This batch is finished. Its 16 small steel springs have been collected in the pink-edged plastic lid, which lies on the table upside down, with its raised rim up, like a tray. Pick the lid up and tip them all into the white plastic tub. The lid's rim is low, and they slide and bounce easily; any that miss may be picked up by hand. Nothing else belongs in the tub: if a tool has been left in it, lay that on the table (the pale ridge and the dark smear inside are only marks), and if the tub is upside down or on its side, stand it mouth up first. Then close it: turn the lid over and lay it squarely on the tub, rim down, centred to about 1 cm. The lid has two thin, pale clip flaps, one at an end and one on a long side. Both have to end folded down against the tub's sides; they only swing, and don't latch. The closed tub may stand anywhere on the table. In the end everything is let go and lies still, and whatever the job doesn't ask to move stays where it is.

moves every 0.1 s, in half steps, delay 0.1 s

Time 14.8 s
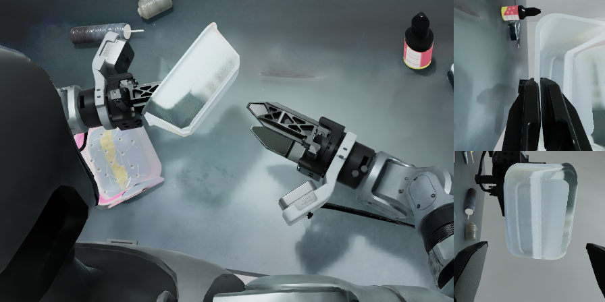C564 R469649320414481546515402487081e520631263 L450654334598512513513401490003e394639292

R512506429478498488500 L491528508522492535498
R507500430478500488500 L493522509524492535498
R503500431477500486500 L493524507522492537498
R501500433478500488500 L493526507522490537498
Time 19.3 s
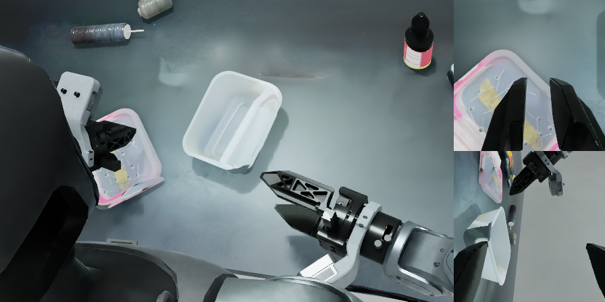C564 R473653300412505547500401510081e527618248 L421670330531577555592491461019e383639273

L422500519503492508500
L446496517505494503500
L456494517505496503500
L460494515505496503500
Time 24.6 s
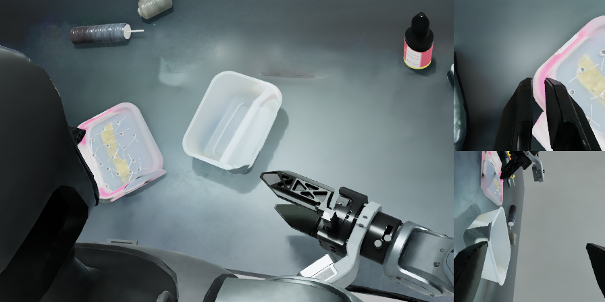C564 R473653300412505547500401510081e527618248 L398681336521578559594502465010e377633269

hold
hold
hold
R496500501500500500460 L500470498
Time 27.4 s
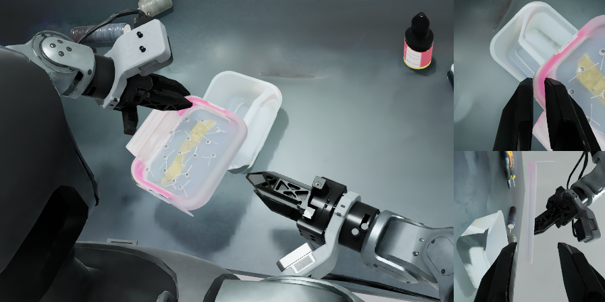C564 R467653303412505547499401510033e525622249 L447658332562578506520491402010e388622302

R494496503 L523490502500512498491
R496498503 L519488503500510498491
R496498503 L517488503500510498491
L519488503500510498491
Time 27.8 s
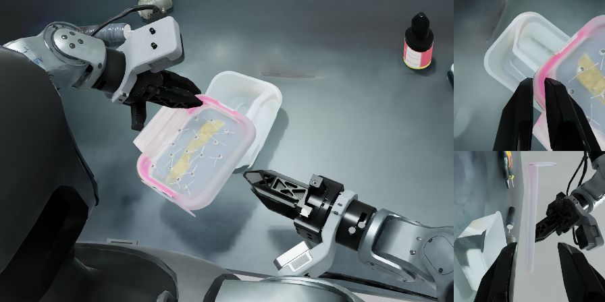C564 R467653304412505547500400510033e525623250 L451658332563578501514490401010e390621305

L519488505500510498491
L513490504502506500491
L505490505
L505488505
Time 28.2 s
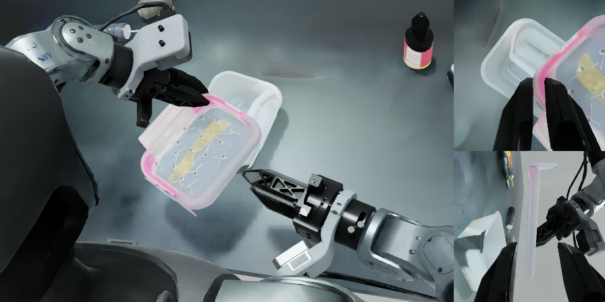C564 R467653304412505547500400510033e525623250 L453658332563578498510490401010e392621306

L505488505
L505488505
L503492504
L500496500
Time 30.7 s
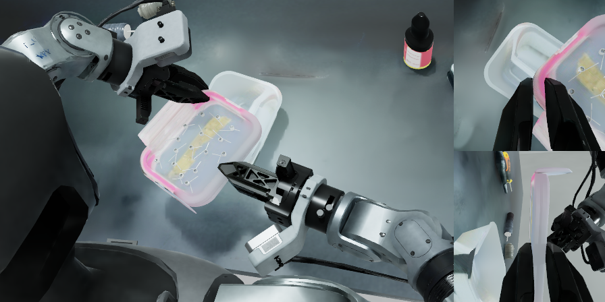C564 R459653308411504545501400510010e522628254 L453656333563577499509491401010e392620306

R500500500502500500492
hold
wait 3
L500500500500500500514
L500500502500500500511
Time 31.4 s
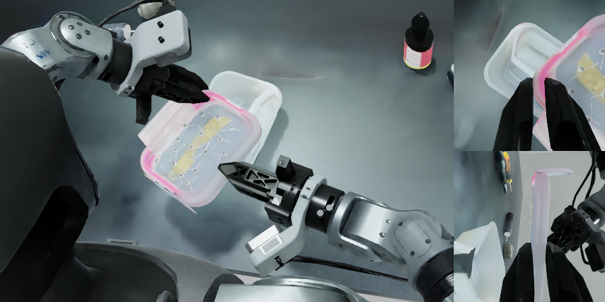C564 R459653308411504545500400509010e522628254 L453656333563577499509491401011e392620306

L500500500498500500508
hold
hold
hold
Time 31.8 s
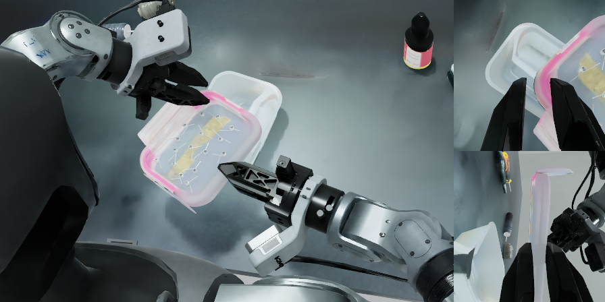C564 R459653308411503545501400509010e522628254 L453656333563577499509491401020e392620307

L500492498
L498484498
L480468501500500498500
L462452504
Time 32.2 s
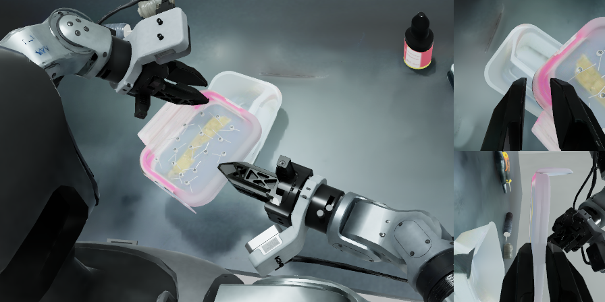C564 R459653308411503545501400509010e522628254 L453655333563578498509490401020e391619306

R507500493492502499492 L441462510506500489500
R512500484486502498492 L433478513509502480500
R512496486486502502492 L447490513509502480500
R508492488486502502492 L448492519512502478500
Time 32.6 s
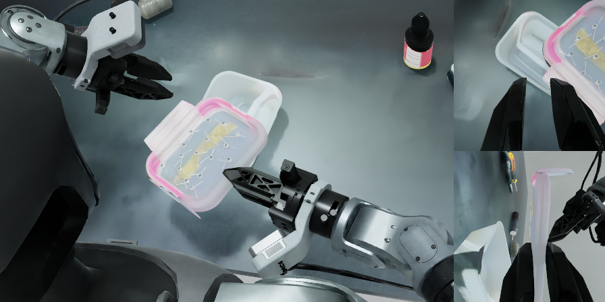C564 R460654306411507545499401514010e523627252 L442651334568574499509490401020e384616301

R510494486484502503492 L437500523512500476500
R512494484484502501492 L429504526512498476500
R510492486486502502492 L432500530516500475500
R508492488484502503492 L426502529516500475500
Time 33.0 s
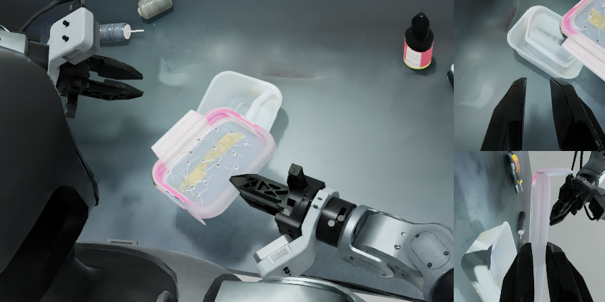C564 R462654304412511546499403523010e525624250 L432652336577563502508493401020e378617294

R507492491484502503492 L425506525514498477500
R505490493480502501492 L452500518510498486500
R505488495476502502492 L479498508505500495500
R502482502472504503492 L492500501
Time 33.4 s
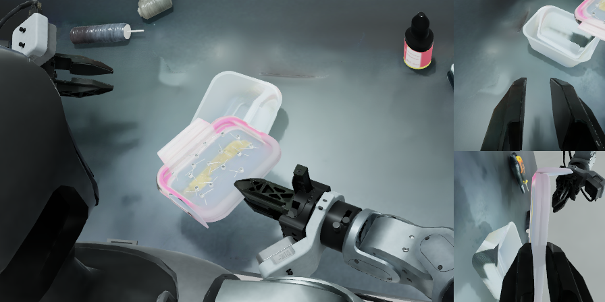C564 R464654302412516546499405532010e526621250 L423653340584554506508498400020e377620291

R499478506470504503492 L496500501
R496474513466504504492 L496500501
R495474517462506504492
R495472521459508507492
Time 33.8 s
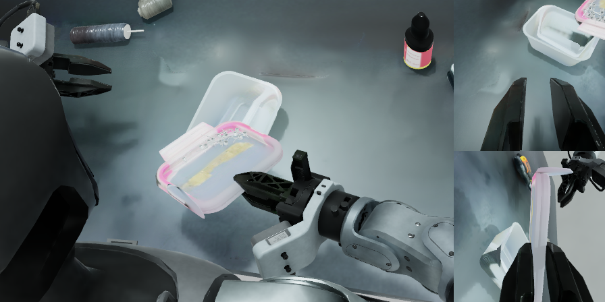C564 R464651303413525544500413549010e528617251 L422653340584554506508499400020e377620291

R493472521455508508492
R494472523452508506492
R494474523452508506492
R496476525450510506492
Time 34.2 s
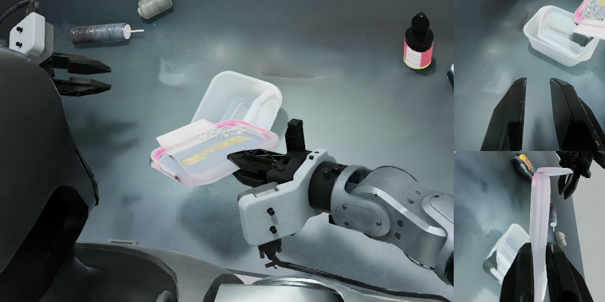C564 R463646308415533540504428569010e529613255 L422653340584554506508499400020e377620291

R496480527450510506492
R499482529451512508492
R499484531451512508492
R499486531451514508492
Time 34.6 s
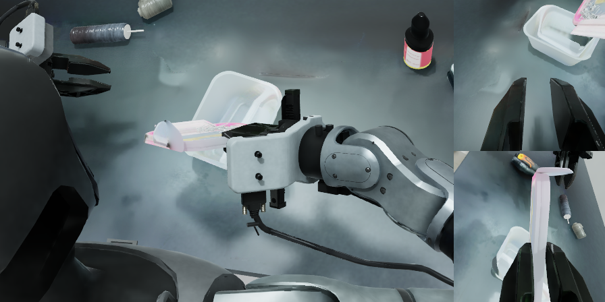C564 R462643312416541535511450586010e530612261 L422653340584554506508499400020e377620291

R499486533453514508492
R504492534453514508492
R506492536455516510492
R508494535455516510492
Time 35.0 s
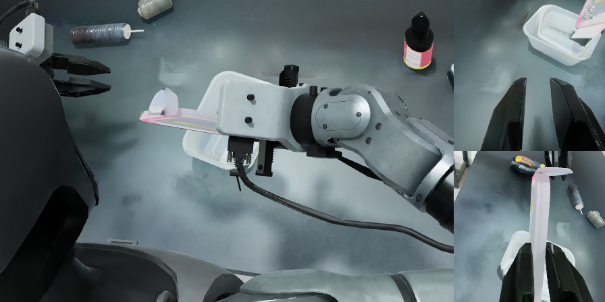C564 R461641317415545529519476595010e529612267 L422653340584554506508499400020e377620291

R510496533457516509492
R510496533461516511492
R512496533464516512492
R512496533465516512492
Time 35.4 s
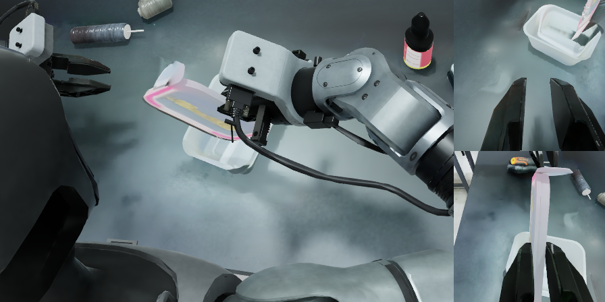C564 R462641322415547524528501596010e527613273 L422653340584554506508499400020e377620291

R512496533467516512492
R513496532469516511492
R513498530470516513492
R513498528472514513492e487512518
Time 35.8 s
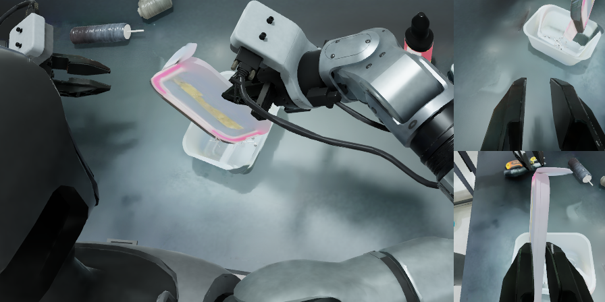C564 R463642326414547522535522591010e525614277 L422653340584554506508499400020e377620291

R510496525476514512492
R512492524484512511492
R512490524486512511492
R510488525486510511492
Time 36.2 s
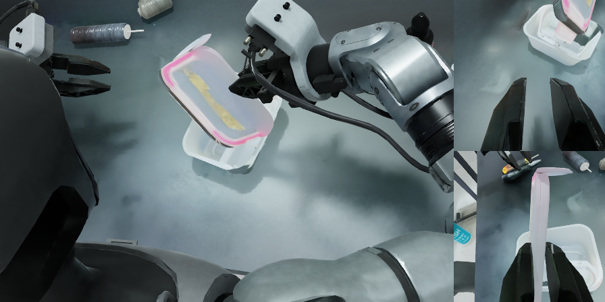C564 R465644329413545521540537584010e523616279 L422653340584554506508499400020e377620291

R508488523486510511492
R507488519489508510492
R504490512495504507492
R502486510
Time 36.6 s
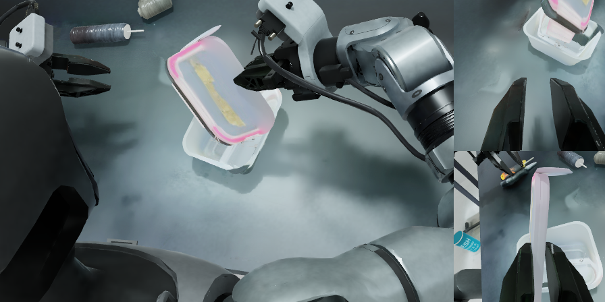C564 R466644331412543521542548577010e522617281 L422653340584554506508499400020e377620291

R499484508
R499484508
R499484508
R501486508
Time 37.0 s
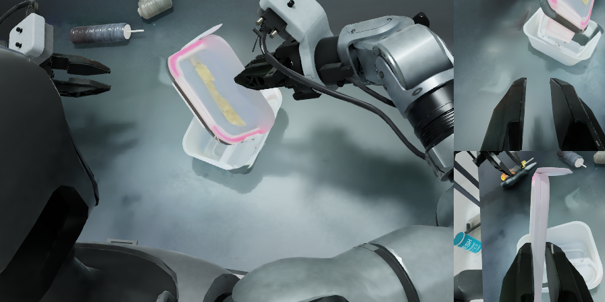C564 R466644332412543521542548577010e522617281 L422653340584554506508499400020e377620291

R501490506
R501494504
hold
hold
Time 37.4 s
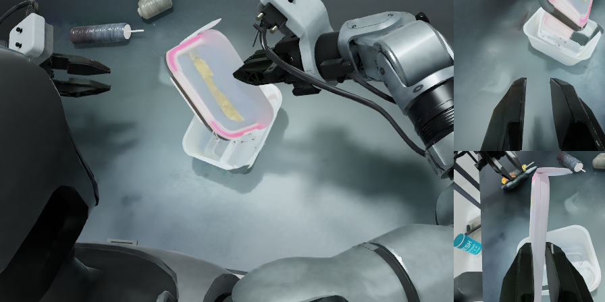C564 R466643332412542522542548577010e522617281 L422653340584554506508499400020e377620291

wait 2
R507506503491510508492 L506502501502500498480
R515512506482518515492 L514506500501500496480
R520518509475522520492 L520508501501500494492
R520518509473522523492 L524510500501500494500
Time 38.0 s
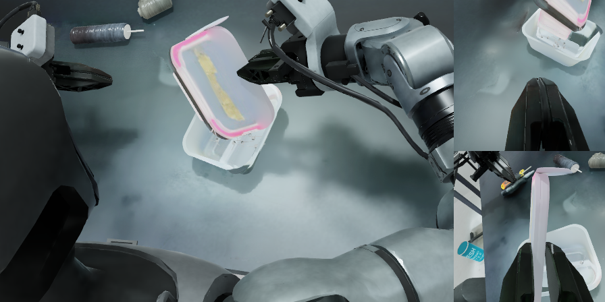C564 R467644333411538525543554572010e522618280 L423653339585553505507499400000e377620291

R517520507473524523492 L525510502501498494500
R517522503471524523492 L524510500
R514524502471524523492 L526510500501500494500
R512524500471522523492 L526512500
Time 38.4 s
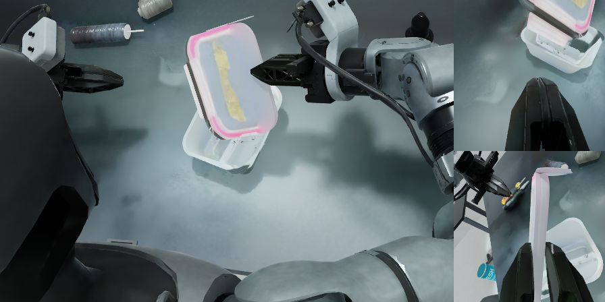C564 R471647334410531532544570556010e521621278 L426654339586550506507499400000e378622291

R510526498473522523492 L526512500501500494500
R510526496473522523492 L523512502
R507528493471522523492 L525512502501498494500
R503526491471522523492 L524512500
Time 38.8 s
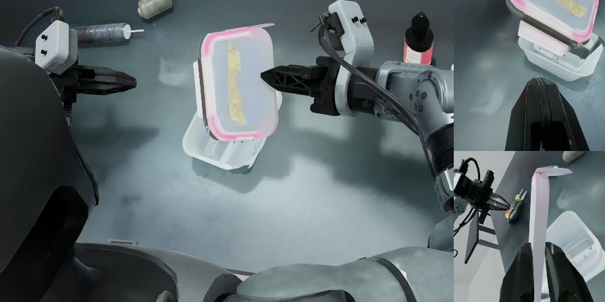C564 R473651335412524540540583538010e521625276 L430656339588547505507499400000e380624292

R498526490471522523492 L524510500501498494500
R496526488473522523492 L524512500
R492526487473522523492 L528510499501500494500
R489524486473522523492 L526512500
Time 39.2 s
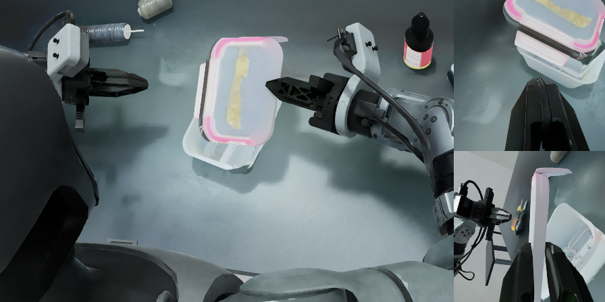C564 R473655333415520549532593518010e519629272 L433658339589545506508498400000e381626292

R486520486477518520492e477538469 L524510500503500493500
R486516486483514517492e473536472 L520510501
R486514488486510514492 L518508501
R494514489490504504492 L512506502
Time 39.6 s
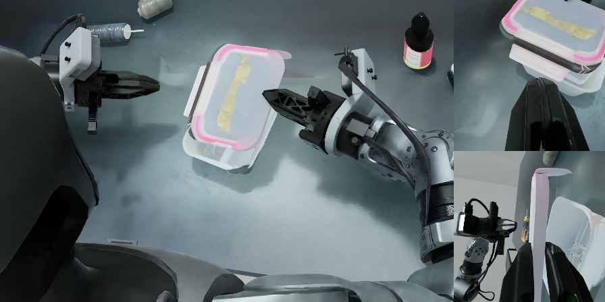C564 R471658332420516558521598503010e516634267 L437659339590542506507499400000e383628292

R490512488491502506492 L512504502500498498500
R488512486489504508492 L514504502499498496500
R483516485486506511492e474526480 L516504501
R483514485488506510492e470526479 L516506501
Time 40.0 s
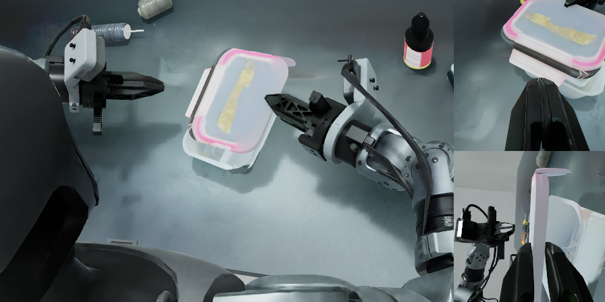C564 R471660332422516560518598497010e514636265 L438660339591541506508499400000e383629292

R488510486493502505492 L512504500
R496510487 L510502500
R490506488 L506500501
R488506488 L508500501
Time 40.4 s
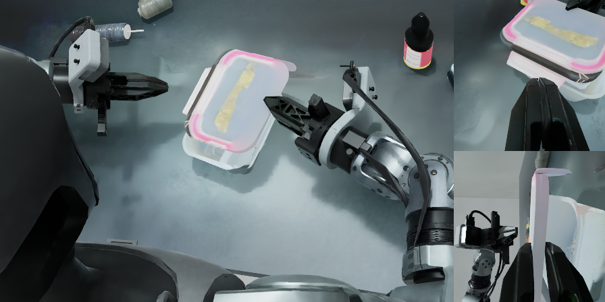C564 R471661332424515563514599493010e511639263 L439660339591541507508498400000e384630292

R488508488498494500492 L508500501
R488508488496494501492 L508500501
R490508489 L506500501
R495506493 L504500499
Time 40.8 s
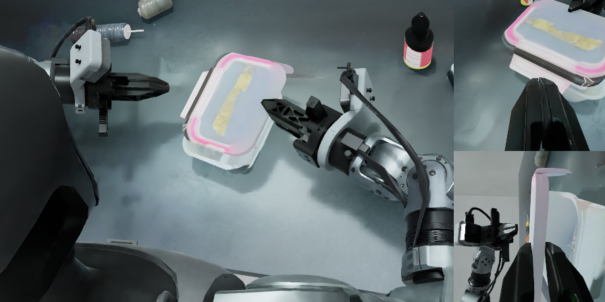C564 R470661331423516562514599493010e511639263 L439661339591541507508498400000e384630292

R497504496
hold
hold
hold
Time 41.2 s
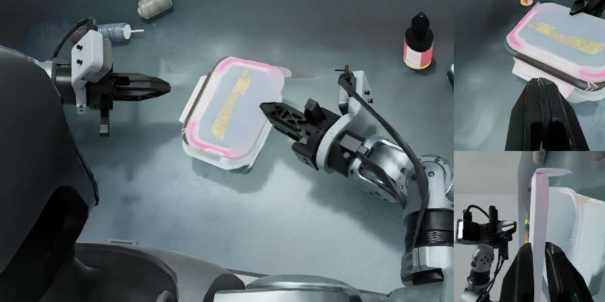C564 R469662330422516561514599492010e511639263 L440661339591541507508498400000e385630293

hold
R498504498 L513524504
R495508497500498500492 L523548506
R493512497500496500492 L519564505
R495514495500494500492 L506562501
R495508497 L502550498
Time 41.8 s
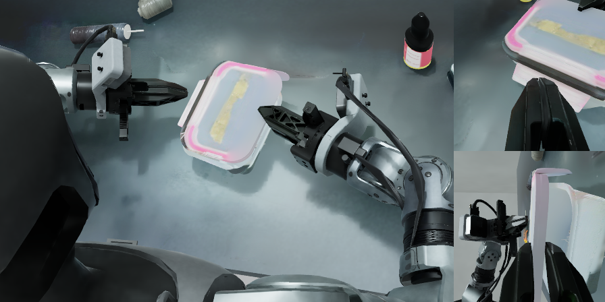C564 R469663329421516560514599492010e511639263 L444668339592539507508499400000e389634294

R498506498 L501540496
L499526496
Re490506500 L499516494
Re490508500 L503510493
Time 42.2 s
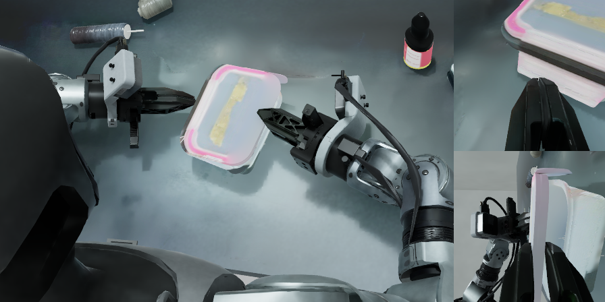C564 R468664329421516559514599492010e510639264 L444673340591540508509499400000e392636294

L509508490
R504500501 L518506487
L526504484
L523506482
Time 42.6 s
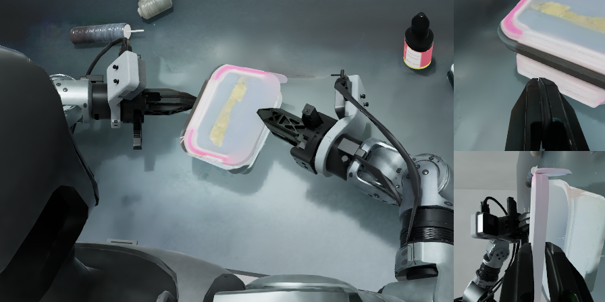C564 R468664329420516558514599492010e509640264 L446673339591540508509500400000e392636294

L517506483
L510504486
R498500498 L508504485498506498500
R496500499 L506504485498506498500
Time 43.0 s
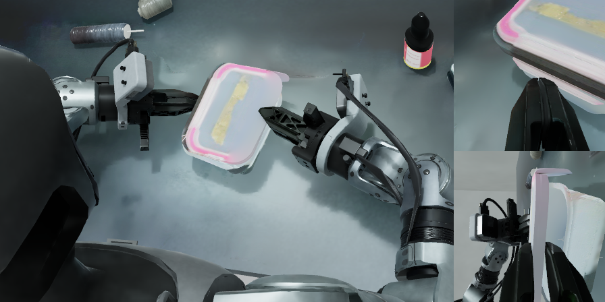C564 R469664329421516559515599492010e509640264 L447674339591541510511501401000e392636294

L506504487497506496500
L496504490497506496500
L491502493496506499500
L486500498
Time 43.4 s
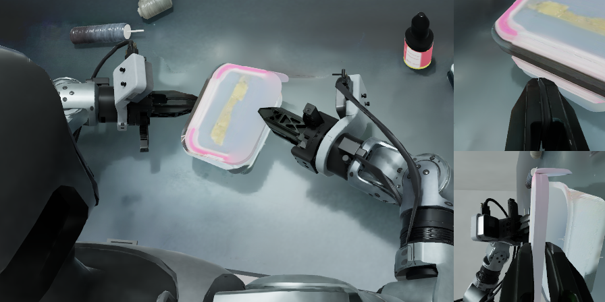C564 R468664329421516558514599492010e509640264 L447674338591541509509500400000e392637294

L490496504
L487494508
R504498501 L484494511
R504498501 L480494513
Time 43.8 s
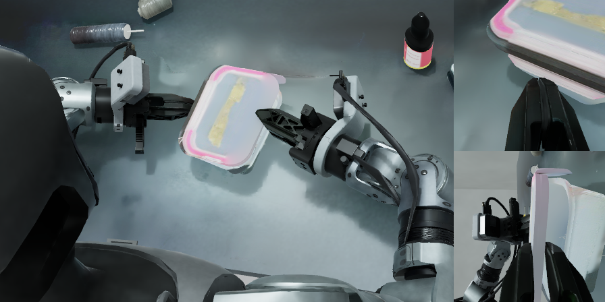C564 R468664329420516558514599492010e509640264 L446674338591541505507499400000e392636294

R504498501 L480494515
L482494515
L486496512
L491496508
